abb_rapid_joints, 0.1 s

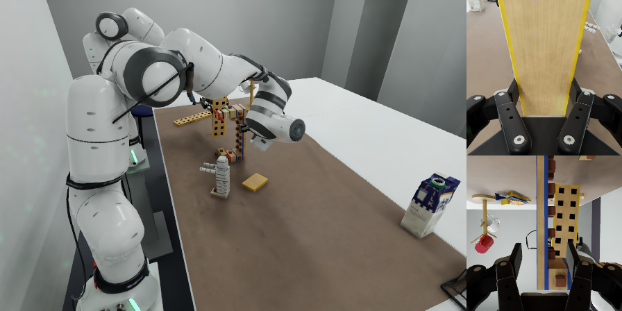R joints 23 12 -5 -118 83 112 54, 519 -7 197, -8 93 -35, -100 -8 0, 54. L joints -15 -8 12 -141 -73 107 126, 450 193 190, 4 -93 -38, -100 -7 7, 64. Camera 146 -903 647, 28 80 -53, 95 -33 0
T_ROB_R: MoveAbsJ [23.0,12.3,-5.5,-117.7,83.3,111.6,54.0], vmax, fine, tool0;
T_ROB_R: g_MoveTo 54.4;
T_ROB_L: MoveAbsJ [-14.7,-8.2,12.1,-141.3,-73.2,106.8,126.2], vmax, fine, tool0;
T_ROB_L: g_MoveTo 63.8;

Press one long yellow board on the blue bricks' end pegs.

T_ROB_R: MoveAbsJ [22.4,11.5,-5.1,-118.7,83.5,111.7,54.0], vmax, fine, tool0;
T_ROB_R: g_MoveTo 54.6;
T_ROB_L: MoveAbsJ [-17.7,-0.3,10.5,-140.7,-83.1,110.2,137.3], vmax, fine, tool0;
T_ROB_L: g_MoveTo 23.7;
